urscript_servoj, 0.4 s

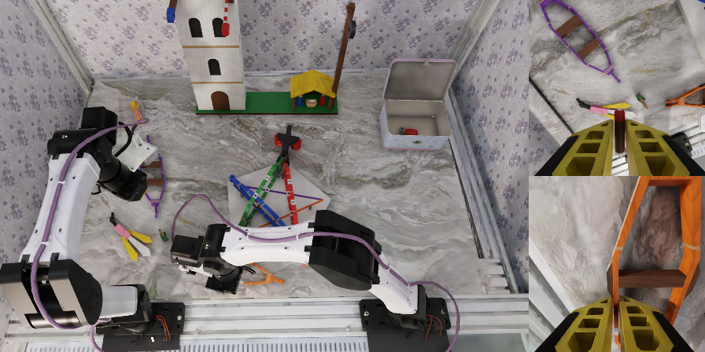R joints 77 125 94 -58 0 3, 88 100 13, 0 0 -100, 96 -26 0, 4. L joints 1 78 73 -76 5 31, 250 304 177, 16 -8 -98, -47 -88 0, 9. Camera -152 2 953, 49 1 -87, -1 -100 -2
servoj([1.3517, 2.1887, 1.6380, -1.0164, -0.0017, 0.0534]) # right
rq_move(245) # right
servoj([0.0239, 1.3571, 1.2741, -1.3318, 0.0858, 0.5433]) # left
rq_move(231) # left

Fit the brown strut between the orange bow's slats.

servoj([1.3464, 2.1567, 1.6808, -1.0898, -0.0030, 0.0524]) # right
rq_move(207) # right
rq_move(255) # left
